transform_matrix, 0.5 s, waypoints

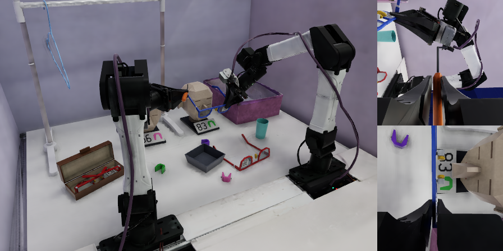R 367 -174 141, 23 70 -67, 93 4 36, 4. L 321 42 247, 35 -94 4, 0 5 100, 12. Camera -466 417 610, 78 -39 -49, -45 -89 1
right matrix: -0.279 0.933 0.228 0.367 0.708 0.039 0.705 -0.174 0.649 0.358 -0.672 0.141; gripper: 0.004
left matrix: 0.937 0.000 0.350 0.321 0.350 0.046 -0.936 0.042 -0.016 0.999 0.043 0.247; gripper: 0.012

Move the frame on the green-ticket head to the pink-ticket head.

right matrix: -0.273 0.933 0.235 0.305 0.709 0.030 0.705 -0.175 0.650 0.359 -0.670 0.148; gripper: 0.000
left matrix: 0.937 -0.001 0.349 0.321 0.349 0.046 -0.936 0.042 -0.015 0.999 0.043 0.247; gripper: 0.000
